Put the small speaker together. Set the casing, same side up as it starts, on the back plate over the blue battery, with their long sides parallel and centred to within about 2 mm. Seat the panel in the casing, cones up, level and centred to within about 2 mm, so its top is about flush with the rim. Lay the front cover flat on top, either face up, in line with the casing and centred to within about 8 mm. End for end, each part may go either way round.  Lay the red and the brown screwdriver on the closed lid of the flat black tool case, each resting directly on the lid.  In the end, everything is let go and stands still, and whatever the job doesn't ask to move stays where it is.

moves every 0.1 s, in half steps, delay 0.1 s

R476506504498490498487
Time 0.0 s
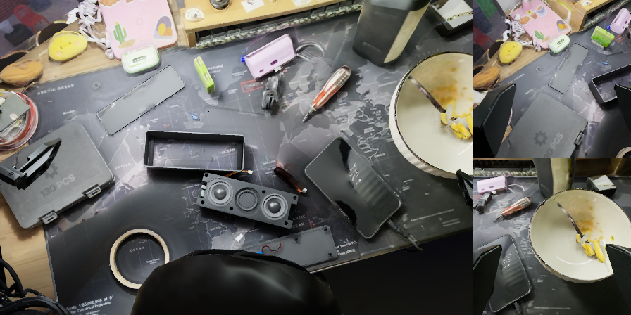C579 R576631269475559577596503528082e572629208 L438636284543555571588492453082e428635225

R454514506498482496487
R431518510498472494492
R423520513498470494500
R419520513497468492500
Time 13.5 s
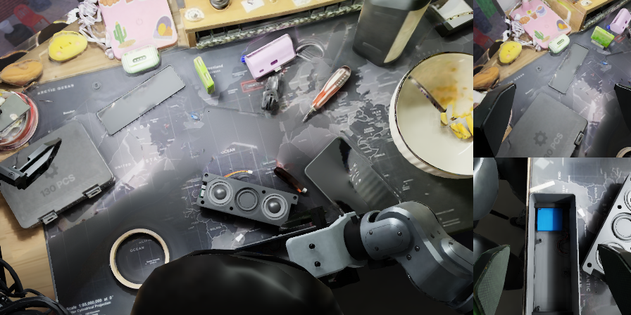C579 R520660247441579483473501596069e578616221 L438636284543555571588492453082e428635225

hold
hold
hold
hold
hold
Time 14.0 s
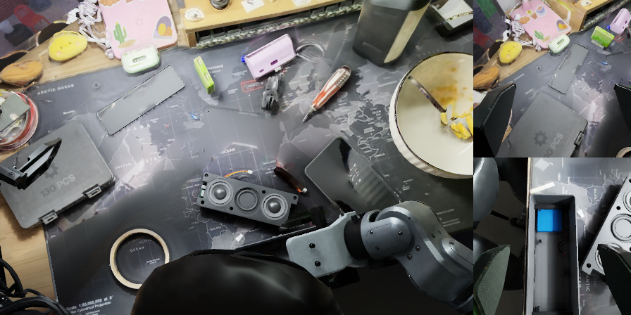C579 R520659247441579483473501596069e578616221 L438636284543555571588492453082e428635225

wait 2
R491498517500512500500
R483496532500524500500
R474494546500534500500
R472494551500538500500
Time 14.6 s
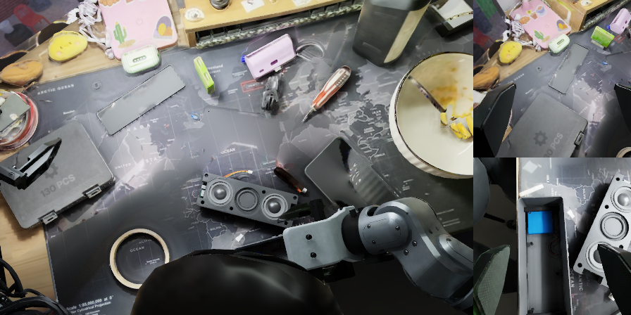C579 R518659250440579488481500598069e577618223 L438636284543555571588492453082e428635225

R472494553500540500500
R474496552498542500500
R487498533498528498500
R488500529500524498500
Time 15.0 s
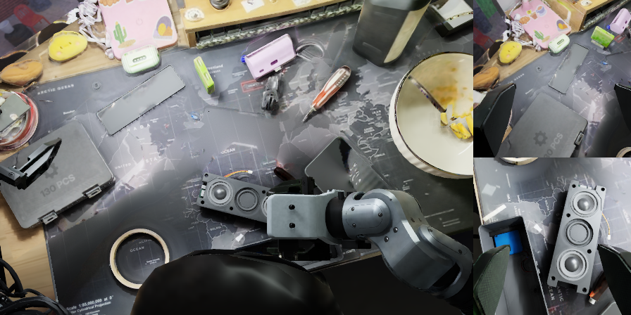C579 R513657258437578501503501600069e573623228 L438636284543555571588492453082e428635225

R489500531500524498500
R483498534502524500500
R492500525500518498500
R495508516500512498500
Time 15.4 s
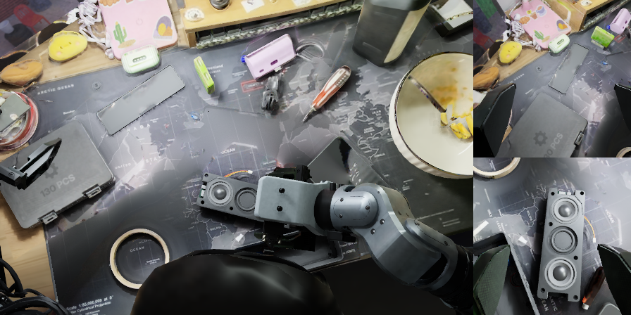C579 R510657263438578509515501599069e570627232 L438636284543555571588492453082e428635225

R497514512500508498500
R495516512502508498500
R495516510502506498500
R495516510502506500500
